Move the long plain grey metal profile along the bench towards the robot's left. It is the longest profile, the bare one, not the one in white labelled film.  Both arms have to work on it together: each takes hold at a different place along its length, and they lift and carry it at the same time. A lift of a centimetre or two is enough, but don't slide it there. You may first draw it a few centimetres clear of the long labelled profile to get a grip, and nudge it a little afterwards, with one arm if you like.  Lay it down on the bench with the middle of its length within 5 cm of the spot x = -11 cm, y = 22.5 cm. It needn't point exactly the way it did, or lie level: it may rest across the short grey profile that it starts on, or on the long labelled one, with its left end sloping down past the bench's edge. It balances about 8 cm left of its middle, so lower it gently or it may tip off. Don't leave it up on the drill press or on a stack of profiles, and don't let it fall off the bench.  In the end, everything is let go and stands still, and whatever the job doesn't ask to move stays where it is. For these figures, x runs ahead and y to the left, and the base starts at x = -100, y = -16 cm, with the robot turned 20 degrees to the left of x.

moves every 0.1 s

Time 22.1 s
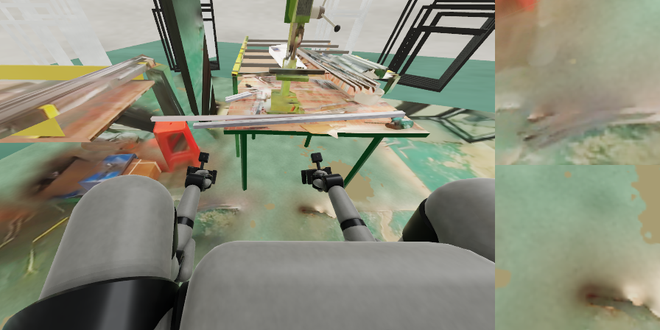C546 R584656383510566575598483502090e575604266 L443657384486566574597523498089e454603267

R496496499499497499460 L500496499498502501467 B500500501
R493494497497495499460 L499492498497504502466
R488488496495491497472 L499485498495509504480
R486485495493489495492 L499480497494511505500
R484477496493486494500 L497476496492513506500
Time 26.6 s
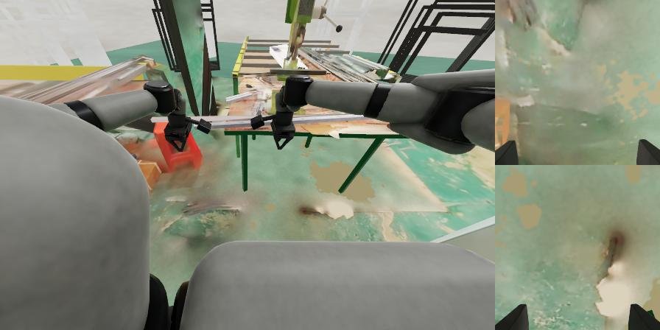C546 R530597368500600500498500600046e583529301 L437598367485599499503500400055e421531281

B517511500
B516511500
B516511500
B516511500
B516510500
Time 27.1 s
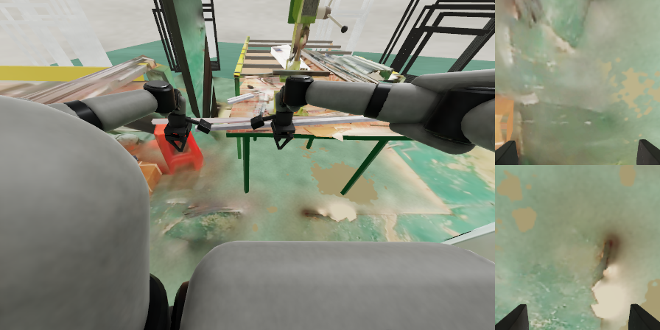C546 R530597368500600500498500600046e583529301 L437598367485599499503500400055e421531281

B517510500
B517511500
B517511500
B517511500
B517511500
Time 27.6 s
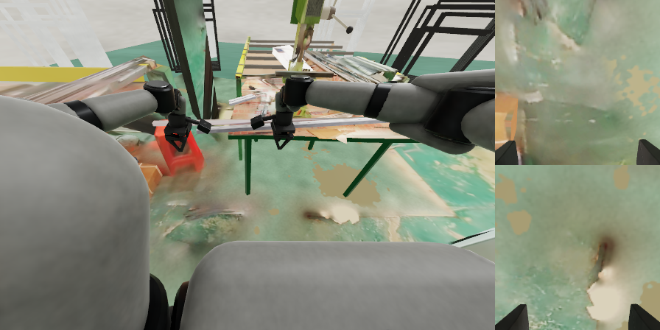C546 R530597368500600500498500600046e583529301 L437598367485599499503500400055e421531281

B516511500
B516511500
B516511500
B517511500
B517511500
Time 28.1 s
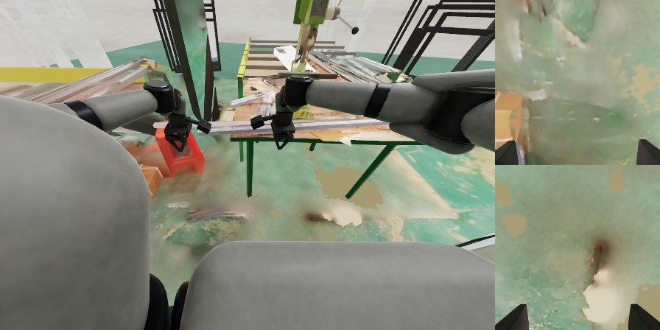C546 R530597368500600500498500600046e583529301 L437598367485599499503500400055e421531281

B517511500
B517511500
B516511500
B516511500
B516511500
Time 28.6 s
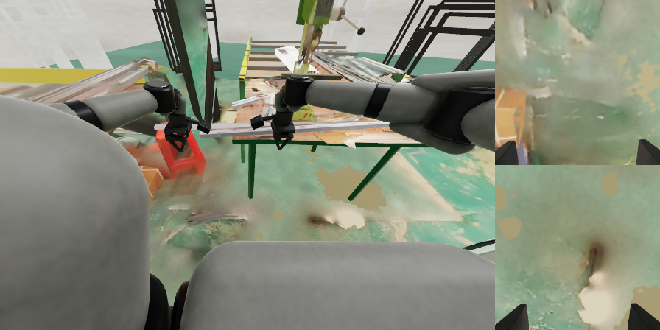C546 R530597368500600500498500600046e583529301 L437598367485599499503500400055e421531281

B517511500
B517511500
B517510500
B517510500
B516510500
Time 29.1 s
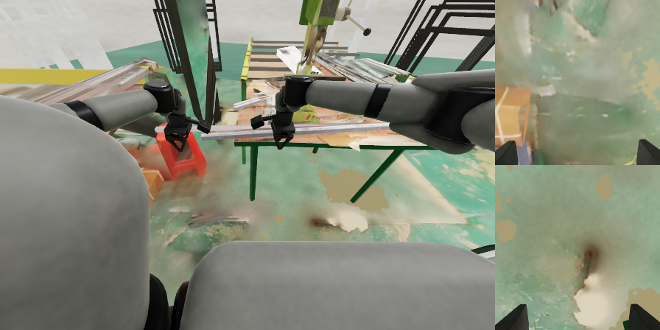C546 R530597368500600500498500600046e583529301 L437598367485599499503500400055e421531281

B516511501
B516511500
B516511500
B517511500
B517511500
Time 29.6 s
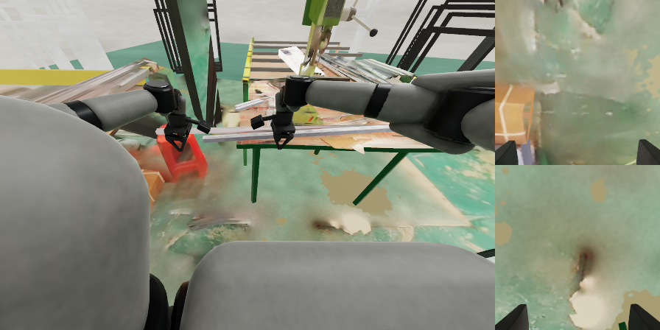C546 R530597368500600500498500600046e583529301 L437598367485599499503500400055e421531281

B517511500
B517511500
B517511500
B516511500
B516511500
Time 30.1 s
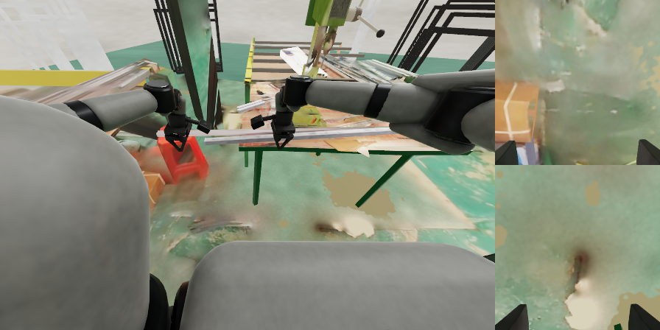C546 R530597368500600500498500600046e583529301 L437598367485599499503500400055e421531281

B516511500
B516511500
B517511500
B517511500
B517511500
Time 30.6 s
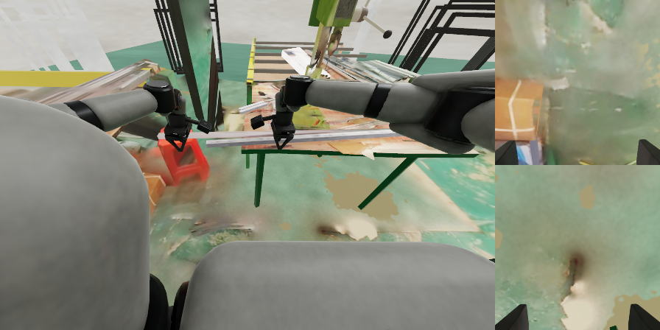C546 R530597368500600500498500600046e583529301 L437598367485599499503500400055e421531281

B517511500
B516511500
B516511500
B516510500
B517510500
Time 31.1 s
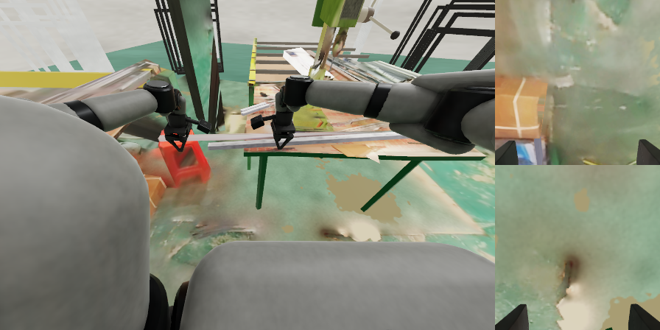C546 R530597368500600500498500600046e583529301 L437598367485599499503500400055e421531281

B517511500
B517511500
B517511500
B516511500
B516511500
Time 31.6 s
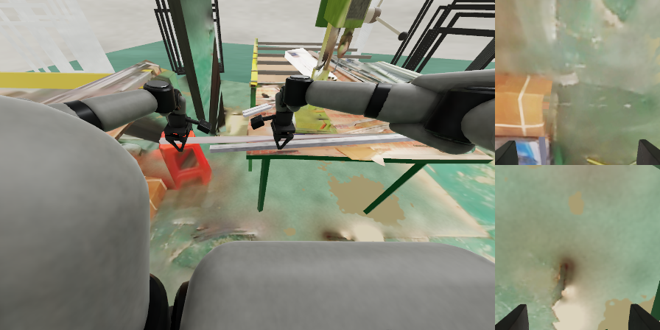C546 R530597368500600500498500600046e583529301 L437598367485599499503500400055e421531281

B516511500
B517511500
B517511500
B517511500
B517511500
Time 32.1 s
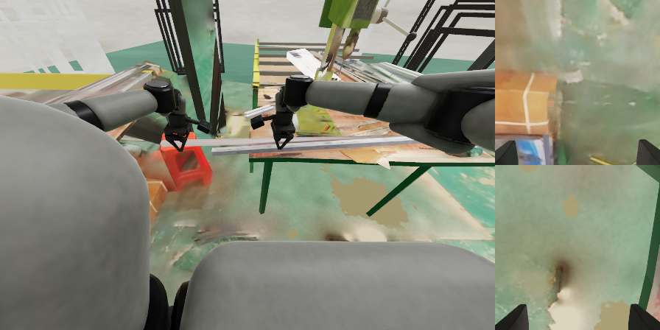C546 R530597368500600500498500600046e583529301 L437598367485599499503500400055e421531281

B516511500
B516511500
B516511500
B517511500
B517511500
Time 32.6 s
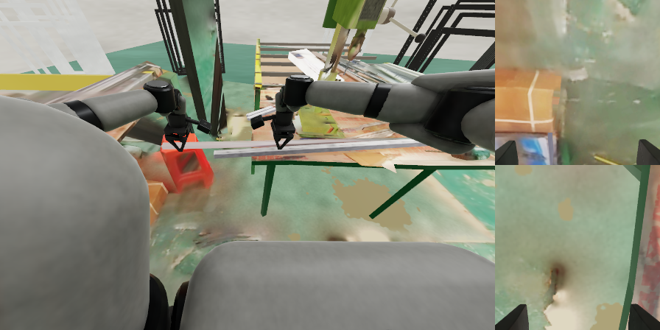C546 R530597368500600500498500600046e583529301 L437598367485599499503500400055e421531281

B517510500
B517510500
B516510500
B516511500
B516511500
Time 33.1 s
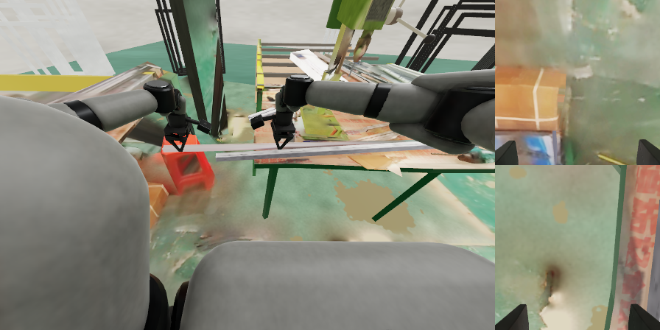C546 R530597368500600500498500600046e583529301 L437598367485599499503500400055e421531281

B516511500
B517511500
B517511500
B517511500
B517511500
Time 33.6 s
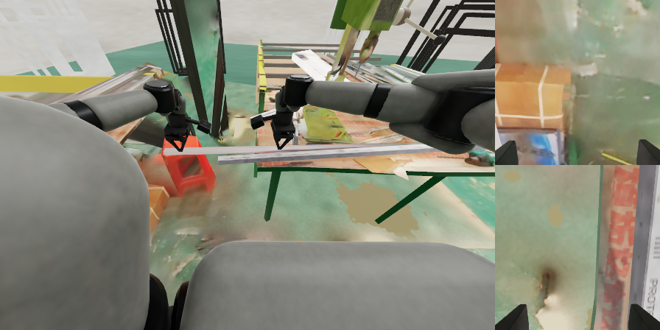C546 R530597368500600500498500600046e583529301 L437598367485599499503500400055e421531281

B517511500
B516511500
B516511500
B516511500
B516511500
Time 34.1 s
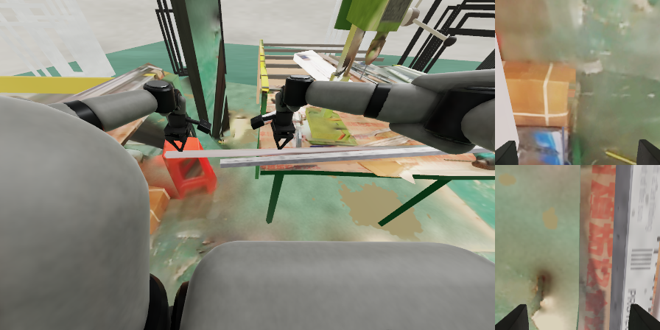C546 R530597368500600500498500600046e583529301 L437598367485599499503500400055e421531281

B517511500
B517511500
B517511500
B517511500
B517511501
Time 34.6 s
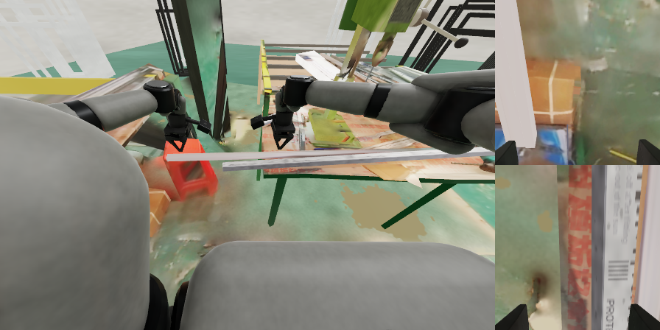C546 R530597368500600500498500600046e583529301 L437598367485599499503500400055e421531281

B516511500
B516511500
B516511500
B517511500
B517510500
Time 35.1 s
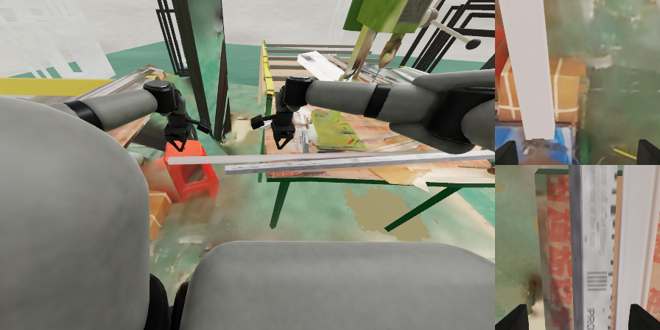C546 R530597368500600500498500600046e583529301 L437598367485599499503500400055e421531281

B517510500
B517511500
B516511500
B516511500
B516511500
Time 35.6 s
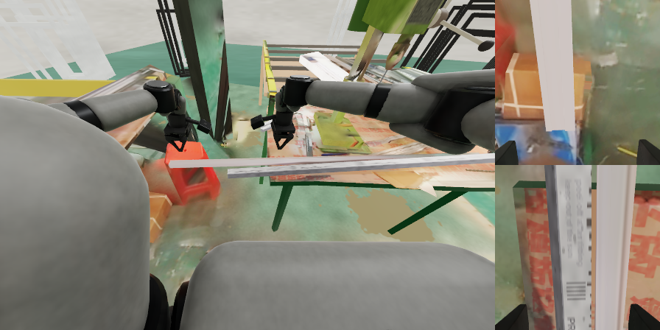C546 R530597368500600500498500600046e583529301 L437598367485599499503500400055e421531281

B517511500
B517511500
B517511500
B517511500
B512508500
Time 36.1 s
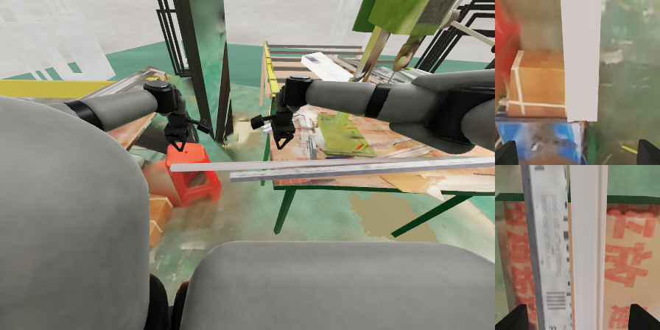C546 R530597368500600500498500600046e583529301 L437598367485599499503500400055e421531281

B508505500
hold
hold
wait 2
R509504501 L500504499
R519507501 L499507498
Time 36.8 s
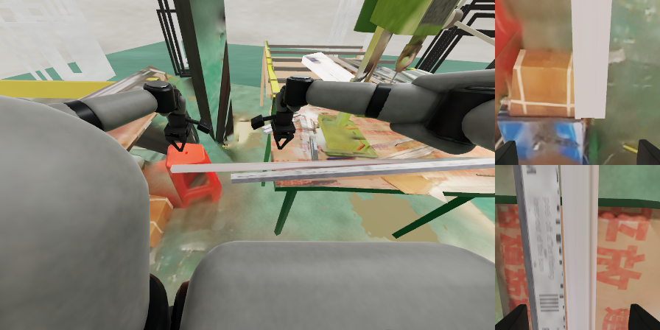C546 R531597368500600500497500600046e584529300 L437598367485599500503500400055e421531281

R530512502500500499500 L498512498
R536514503 L498516496
R528512502 L498514496e502498500
R528513501 L497516496e502497501
R529515502501499500500 L498515498
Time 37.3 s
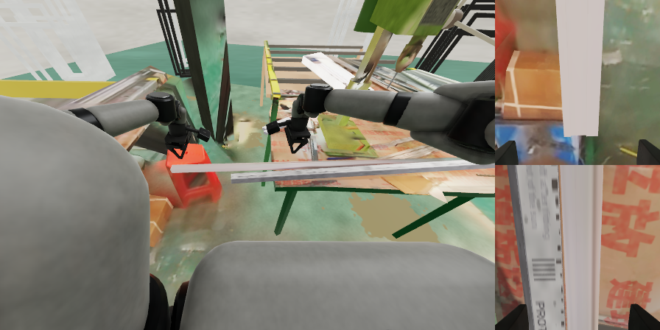C546 R546603369500600500496500600046e591531297 L435606366485599499504500400055e421532281

R534517502 L500515500501500500500
R534522503 L500522498
R531525503500500500500 L499529495
R526523502 L499527495499499501500
R519523501 L500526497
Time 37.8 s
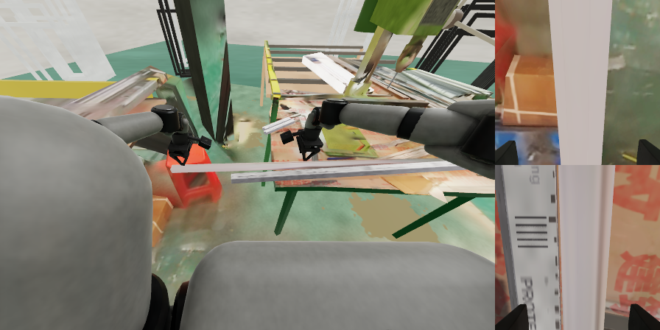C546 R559614369500600499495501600046e596535293 L435615365485599500504500400055e421536282

R512521502 L500523500
R508520501 L500522499
R505514501 L499516498
R503511502 L500513499
R501509503 L500512500
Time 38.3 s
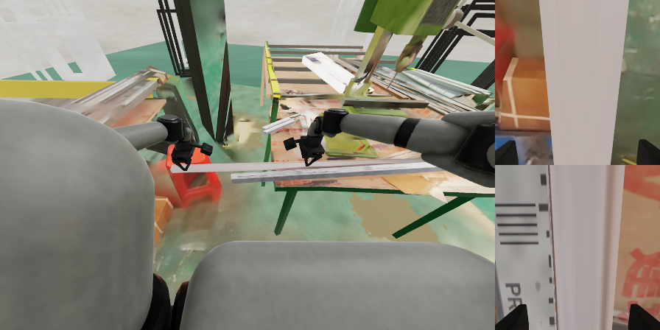C546 R563621369501600499496501600046e597539293 L435623365485599500505500400055e422540283

R500510502 L500512499
R499509501 L500510499
R499508502 L499509500
R499505502 L500507500
R500505501 L501507500
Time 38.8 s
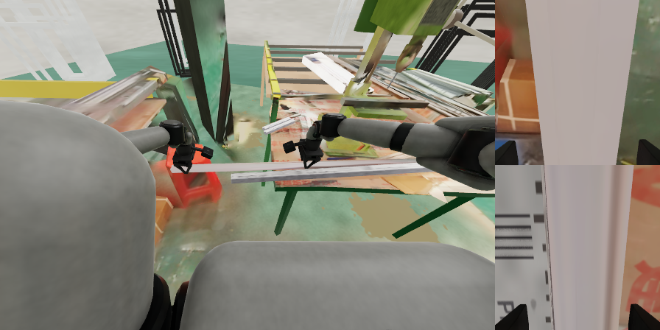C546 R563625369500600499496501600046e597541293 L435627365485599499505500400055e423543284

R500506502 L501507501
R499506502 L501507500
R499504501 L501504500
R499501502
R499500502
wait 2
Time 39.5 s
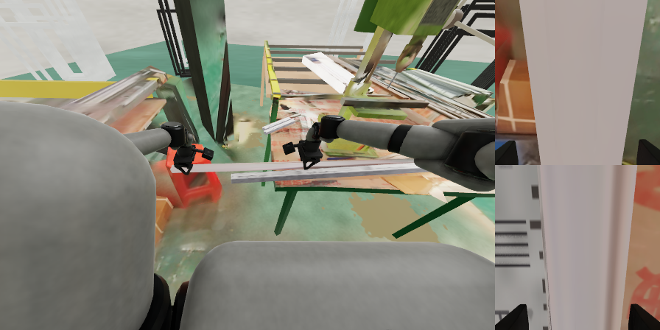C546 R563626369501600499496501600046e596542294 L435628365485599499505500400055e423543284

hold
hold
hold
R500500500500500500460 L500501499500500500460
R500500500500500500460 L500501497500500500460
R500500500500500500469 L500501497500500500460
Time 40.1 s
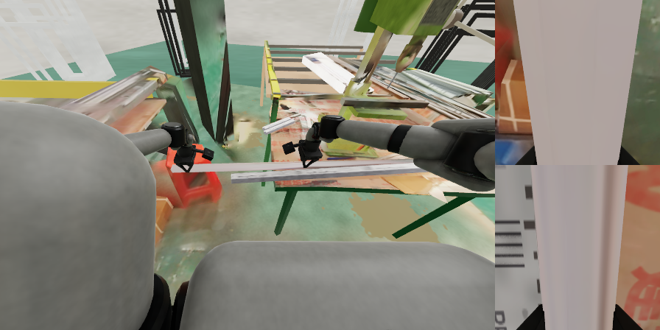C546 R563626370501600500496500600028e596542294 L435629365485599500505500400028e423544284

R500500499500499500473 L500500498500500500473
R500500499500500500473 L501500498500500499473
R500500499500500500473 L500500498500500500473
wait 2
R500498501 L500498499
R499496503 L500497501
R499493505 L500494502499499500490
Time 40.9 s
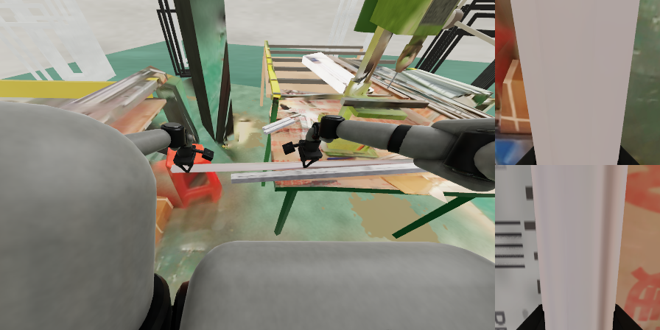C546 R563626370500600500496500600028e596542294 L435628365485599500504501400028e423543284

R498490508500499500490 L499491504
R493488508 L493488504
R489484508 L489488504500499499490
R479485506 L480490502
R471487505501499499490 L472493500
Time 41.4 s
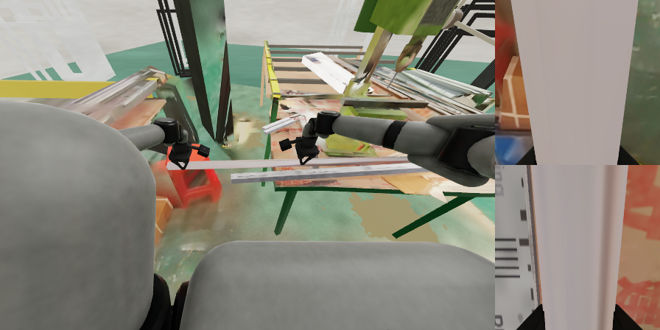C546 R558623371500600499495501600028e593542296 L430625366485599500504500400028e422541283

R463491503 L465499498
R461494501 L462502498500499499490
R469495501502499499490 L471503498
R469495501 L471505497
R466495502501499498490 L467507498500499498490
